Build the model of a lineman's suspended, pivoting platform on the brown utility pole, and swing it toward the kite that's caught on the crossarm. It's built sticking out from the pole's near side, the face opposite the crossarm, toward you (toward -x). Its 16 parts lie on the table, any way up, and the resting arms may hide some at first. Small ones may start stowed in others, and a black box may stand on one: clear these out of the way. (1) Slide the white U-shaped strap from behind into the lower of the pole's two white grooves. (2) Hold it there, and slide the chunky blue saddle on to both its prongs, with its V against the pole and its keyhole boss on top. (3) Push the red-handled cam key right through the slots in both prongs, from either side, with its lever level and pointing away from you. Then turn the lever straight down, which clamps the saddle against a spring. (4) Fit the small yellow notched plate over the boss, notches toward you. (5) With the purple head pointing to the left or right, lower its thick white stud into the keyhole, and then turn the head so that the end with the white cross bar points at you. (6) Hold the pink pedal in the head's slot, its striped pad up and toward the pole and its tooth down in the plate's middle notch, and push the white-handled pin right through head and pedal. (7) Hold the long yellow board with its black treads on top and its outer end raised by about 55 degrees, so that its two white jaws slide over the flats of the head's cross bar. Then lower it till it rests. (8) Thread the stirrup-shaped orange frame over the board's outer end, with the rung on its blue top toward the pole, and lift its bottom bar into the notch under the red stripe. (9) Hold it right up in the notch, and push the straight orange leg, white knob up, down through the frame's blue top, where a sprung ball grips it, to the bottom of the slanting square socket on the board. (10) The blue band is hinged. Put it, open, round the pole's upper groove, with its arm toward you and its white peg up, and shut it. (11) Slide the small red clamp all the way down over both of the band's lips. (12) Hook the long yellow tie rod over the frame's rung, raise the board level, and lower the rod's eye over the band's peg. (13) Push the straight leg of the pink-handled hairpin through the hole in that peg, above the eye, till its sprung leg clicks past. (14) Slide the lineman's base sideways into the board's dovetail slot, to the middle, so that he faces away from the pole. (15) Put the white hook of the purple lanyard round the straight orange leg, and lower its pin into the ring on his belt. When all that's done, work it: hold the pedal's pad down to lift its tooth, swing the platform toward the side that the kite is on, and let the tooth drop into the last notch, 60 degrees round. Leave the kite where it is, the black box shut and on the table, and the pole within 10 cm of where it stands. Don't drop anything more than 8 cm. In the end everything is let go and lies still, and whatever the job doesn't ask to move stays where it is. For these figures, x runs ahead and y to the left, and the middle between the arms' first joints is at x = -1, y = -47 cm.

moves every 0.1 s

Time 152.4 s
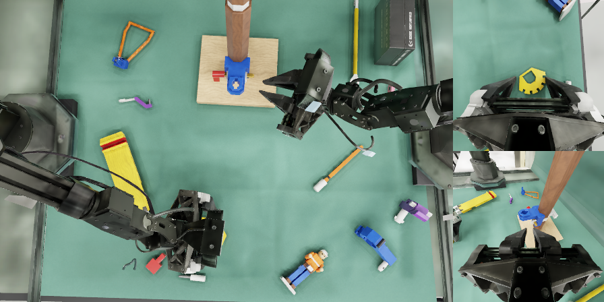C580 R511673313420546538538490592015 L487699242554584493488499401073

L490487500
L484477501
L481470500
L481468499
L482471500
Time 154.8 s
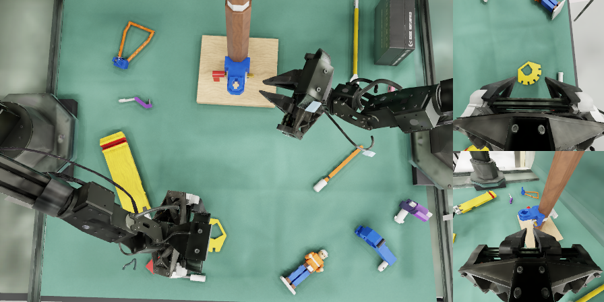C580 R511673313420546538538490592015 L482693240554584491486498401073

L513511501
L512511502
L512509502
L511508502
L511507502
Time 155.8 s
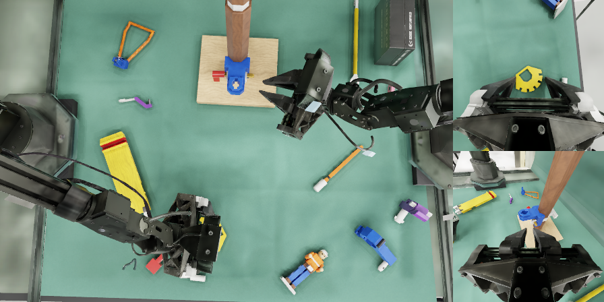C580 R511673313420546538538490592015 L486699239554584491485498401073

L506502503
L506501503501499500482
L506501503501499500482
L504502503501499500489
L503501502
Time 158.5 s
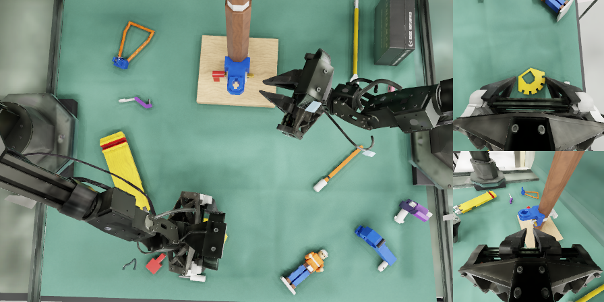C580 R511673313420546538538490592015 L488699240554584491487498401073

L499499498
L499500498
hold
L499500498
L499501497
L499501497
L499501496
L499502497
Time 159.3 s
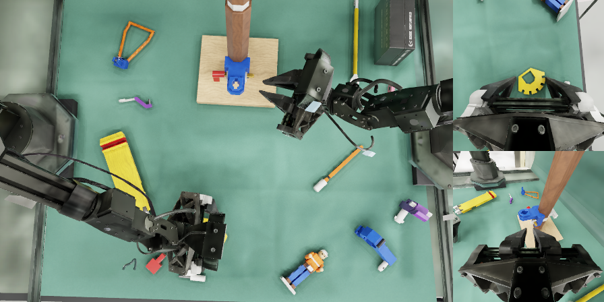C580 R511673313420546538538490592015 L488699241554584492487499401073

L499501496
L499502497
L499503497
L499503496
L499504498
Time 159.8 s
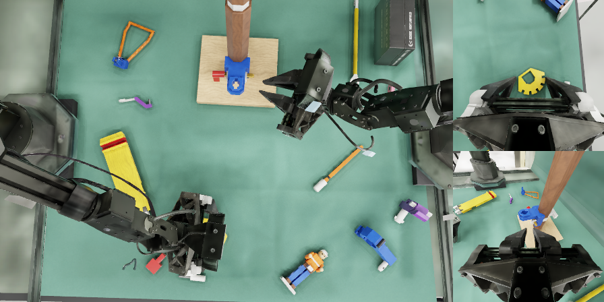C580 R511673313420546538538490592015 L488699240554584492487499401073

L500503498
L499503497
L499504498
L499503497
L499502497
L499503498
L499503497
L499504498
L499503498
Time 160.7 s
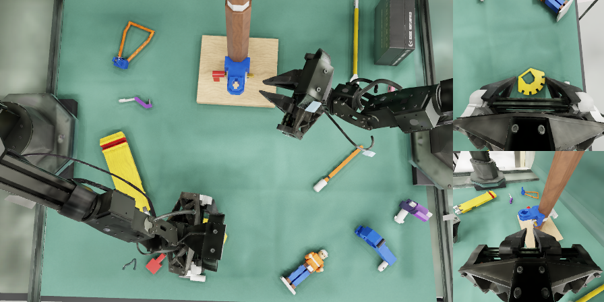C580 R511673313420546538538490592015 L488699240554584492487499401073

L499503498
L499503498
L499503498
L499503498
L499503498499500501481
L499504498500500501481
L500502499500500501489
L499503500
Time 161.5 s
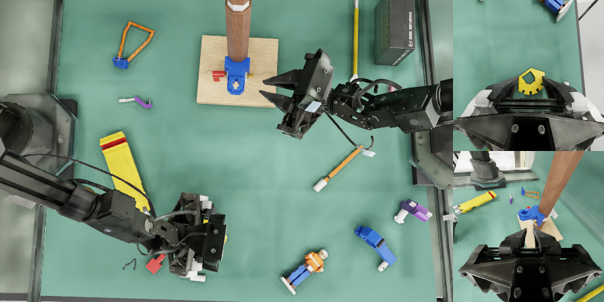C580 R511673313420546538538490592015 L488699240554584492487499401058

L498503499
L499503499
L499503499500500500507
L498503499
L498504499
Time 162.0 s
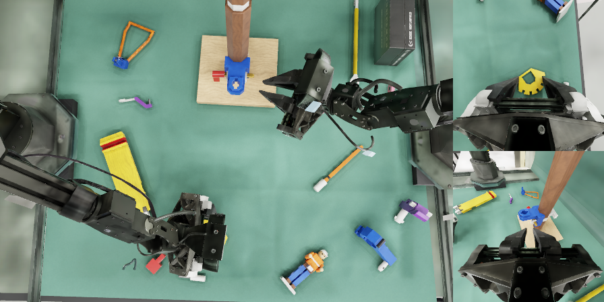C580 R511673313420546538538490592015 L488699240554584492487499401058

L498504499
L498503499
L498503499
L498503500
L498503499
L498503499
L498503500
L498503499
L498503499
L498503499
L498503499
L498503498
L498503499
L498503499
L498504499
L498504499
L498503499
L498504499
L498504499
L497504499
L498503499
L498503499
L498503499
L498504498
L498503500
L498504499
L498503499
L497504499
L498503499
L498503499
L500501501500500501516
L500500503500499501516
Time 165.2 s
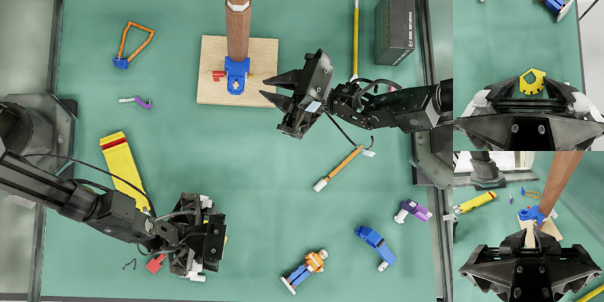C580 R511673313420546538538490592015 L488699240554584493488499401067

L500499501500500500511
hold
L500500498
L499501498
L498500498
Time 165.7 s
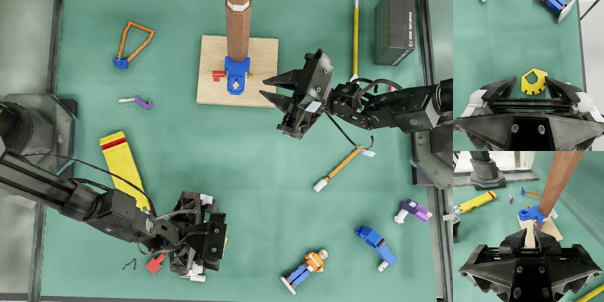C580 R511673313420546538538490592015 L488699241554584493488500401073

L499498499
L499497499
L500495499
L500493500
L501492500
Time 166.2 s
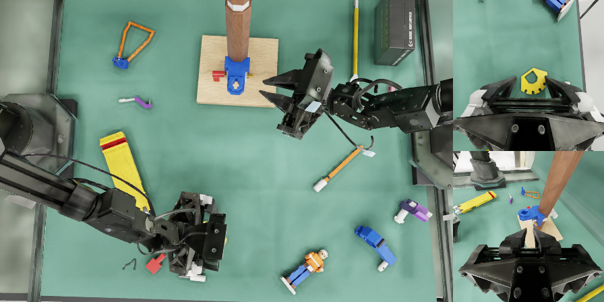C580 R511673313420546538538490592015 L488699241553584493487500401073

L502492500
L502493499
L502493499
L503492499
L503492499
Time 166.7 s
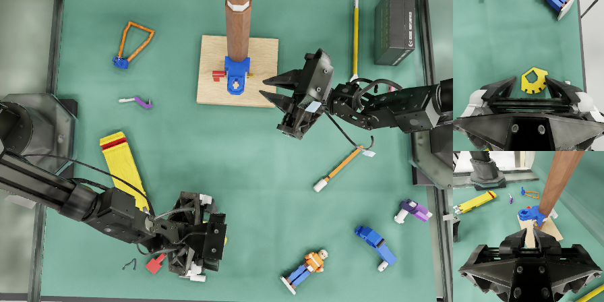C580 R511673313420546538538490592015 L488699241553585493487500401073

L503493499
L503494500
L502496500
L501497500
hold
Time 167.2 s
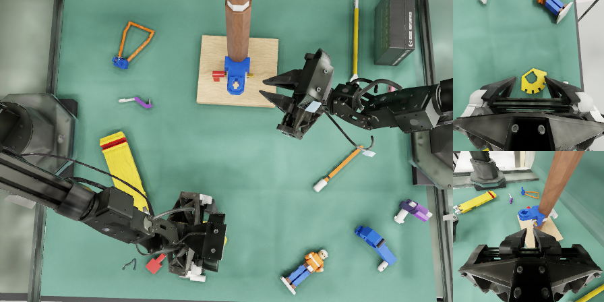C580 R511673313420546538538490592015 L488697241554584493487499401073

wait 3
L499500498
L499500497
L499500496
L499500495
L499501495
L499501494
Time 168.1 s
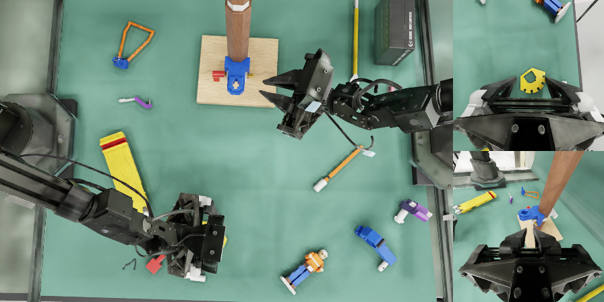C580 R511673313420546538538490592015 L488697240554584492487499401073

L500500495
L500500495
L501500495
L501500494
L501501495
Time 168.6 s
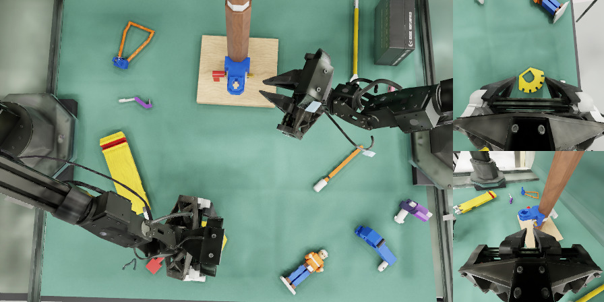C580 R511673313420546538538490592015 L487697239554584492487499401073

L502500496
L502500497
L502501497
L501501497
L501502498
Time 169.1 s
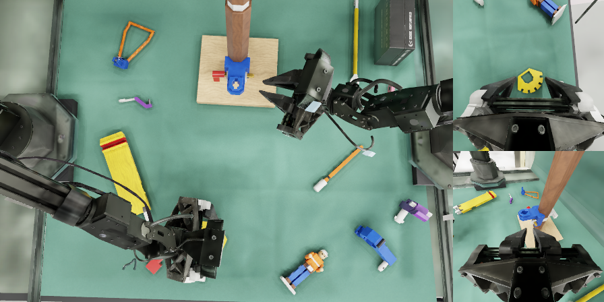C580 R511673313420546538538490592015 L488696238554584492487499401073

L500503499
L500503500
L499502500
hold
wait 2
L500502501
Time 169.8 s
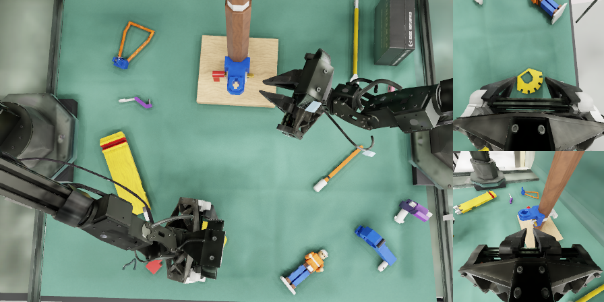C580 R511673313420546538538490592015 L488697238554584492487499401073

L501503501
L500504502
L500504502
L500504502
L500504502
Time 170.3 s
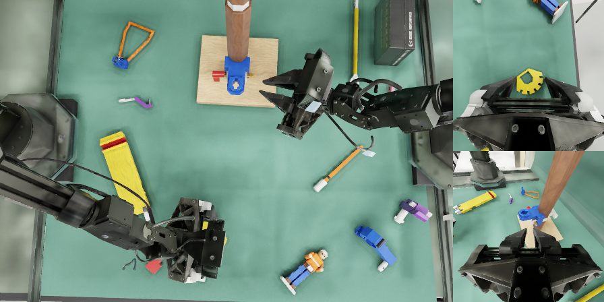C580 R511673313420546538538490592015 L488698238554584492487499401073

L500504502
L500505502
L500505502
L500505503
L499505503
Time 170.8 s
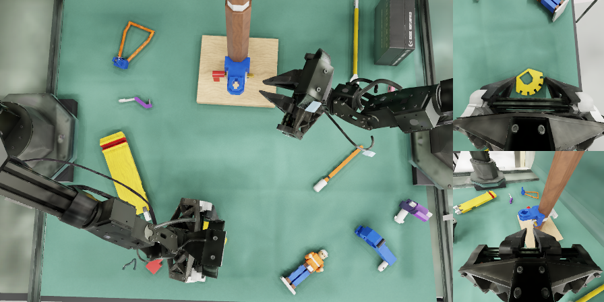C580 R511673313420546538538490592015 L488700237554584492487499401073

L499505503
L499504504
L498503504
L498504504
L498503503
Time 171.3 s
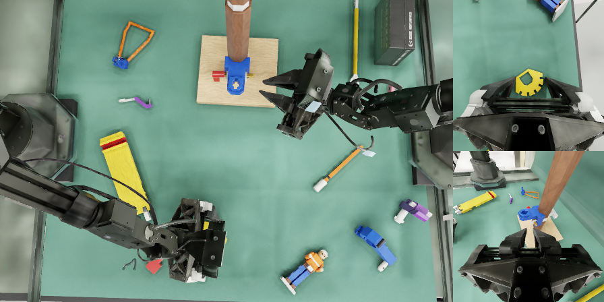C580 R511673313420546538538490592015 L488700237555583492487499401073

L498503503
L498503503
L498503503
L498503503
L498503503
L498502503
L499501502
L499502503
L499502503
L499502502
L499502502
L499501502
L499502503
L499502502
L499502503
L499502502
L499502503
L499502502
L499502503
L499502503500499501482
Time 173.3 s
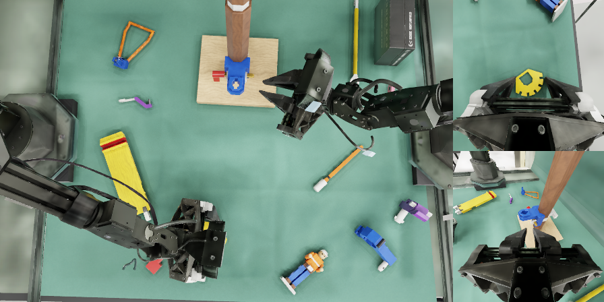C580 R511673313420546538538490592015 L488700238555583492487499401070

L499502503500499501482
L498502501500500501488
L499501500500500501489
L498502500500499501489
L498501500
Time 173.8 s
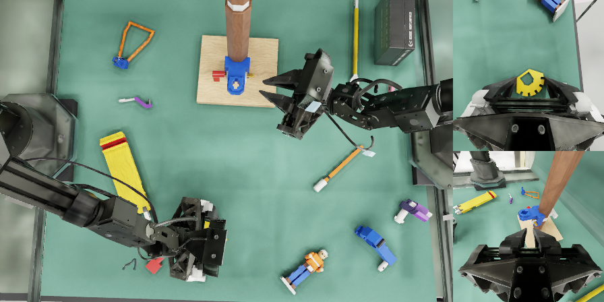C580 R511673313420546538538490592015 L489700238554583492487499401067

L498502500
hold
L498502499
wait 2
L499502499
L498502499
L498502499
L498502499
hold
L498502500
L498502500
R502485498497497503500 L498495500
R504470495494495505500 L499488500
R506470498495496504500 L500486499
R513462498495495504500 L502475503500498499490
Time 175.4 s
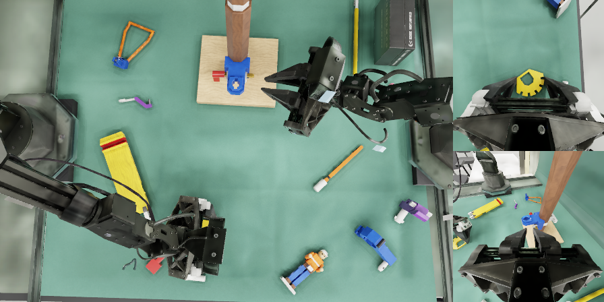C580 R511664312415543531533498594015 L487699239552585494488500401067

R520454495493493504500 L505461506499497498490
R532448494494493504500 L509452522499491497490
R540451494497494503500 L513448536498485497490
R545458499499497500500 L515450546499481497490
R546462504 L516452551499480497490
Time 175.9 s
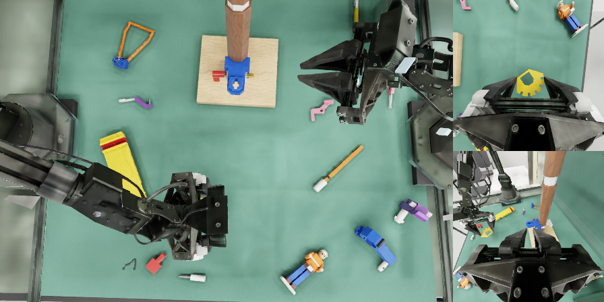C580 R526641309410539520524506597015 L489685254551586505508501400067

R542475507501502497500 L515459545499482497490
R536484507503503496500 L516462538499485496490
R531490506504503495500 L515465534500486496490
R520496505502503496500 L513472521500491496490
R517499505501503497500 L513473522499491496490
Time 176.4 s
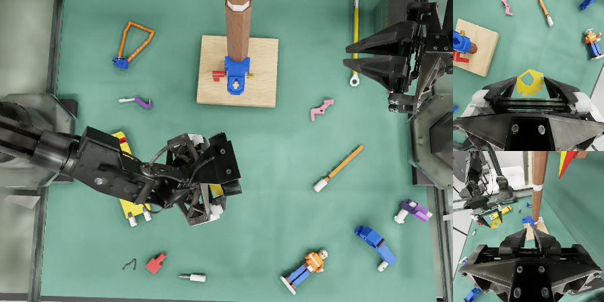C580 R540633311412540524528502596015 L491676270548586516529502404067

R518499505501504497500 L514472527499489495490
R520499506501505497500 L516470534499486495490
R512502504501503497500 L516472539500485496490
R505504503 L516474539500485496490
R501506503 L515475536500486496490
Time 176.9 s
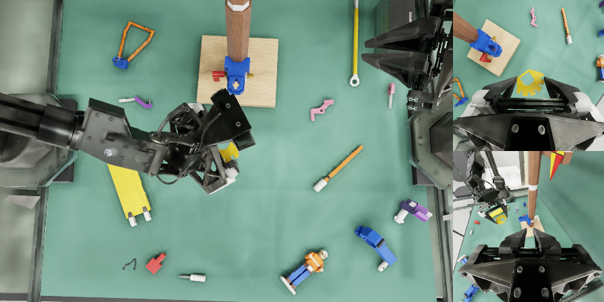C580 R546630312413541528531500595015 L494671286544586526549502413067

R499506503 L515478537500485495490
R499506502 L515482539500485496490
R499506502 L515485537501486497490
R499506501 L515487535501487497490
R499504501 L513489530501489497490
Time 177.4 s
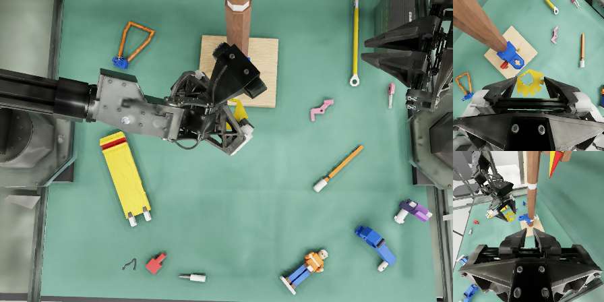C580 R546631313414542529532500595015 L497668302538586535568501426067

R499503500 L512490526501491497490
R499502500 L511490522502493497490
L510489513502496497490
L510489510501497497490
L510491509501497497490
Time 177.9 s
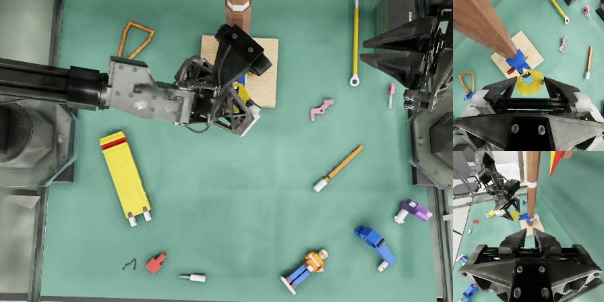C580 R546632313414543529532500595015 L499668309534586539574501433067

L510491511501497497490
L509491511501497497490
L510490510501497497490
L510490510501497497490
L510490509502497497490
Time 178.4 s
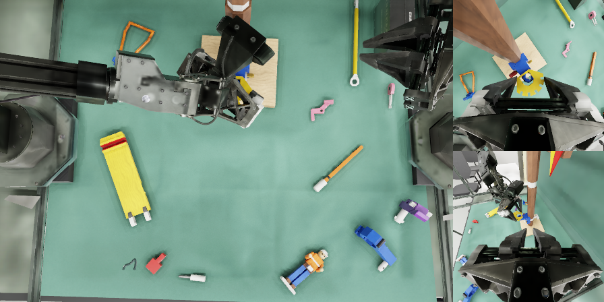C580 R546632313414543529532500595015 L499669313531586541578502437067

L509490506502498497490
L508489503501500497490
L507489502501501497490
L508489502501501497490
L508489502501501497490
L507489502501501497490
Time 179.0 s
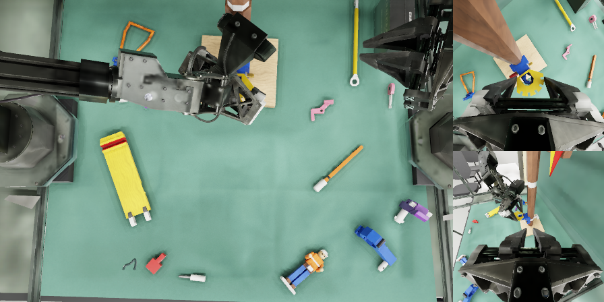C580 R546632313414543529532500595015 L500669314531585542579501438067

L506491501
L504493501
L503494501
L502496500
L501497500
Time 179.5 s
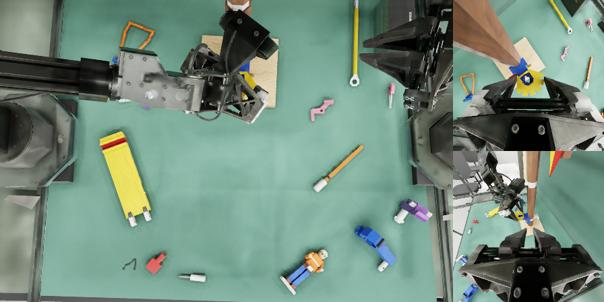C580 R546632313414542529532500595015 L501667314533585542578500438067

L501497500
hold
L500498499
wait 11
L499502500
L499503500
L499503500
L498504500
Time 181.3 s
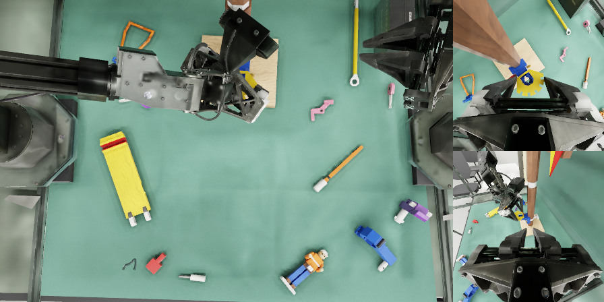C580 R546632313414542529532500595015 L502666314534584542578500437067

L498504500
L498505500500500500490
L498504500
L498504500
L498504501500500500490
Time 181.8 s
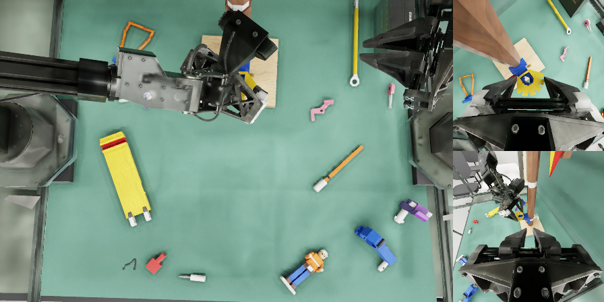C580 R546632313414542529532500595015 L501667314534584542578500437067

L498504500
L497504500
L498503500
L498503501
L499502500
L499502500
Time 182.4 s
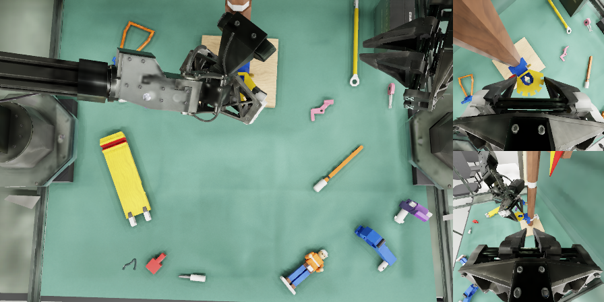C580 R546632313414542529532500595015 L501668314535584542577500437067

L498502500
hold
hold
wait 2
L500500500501501500490
L501501500
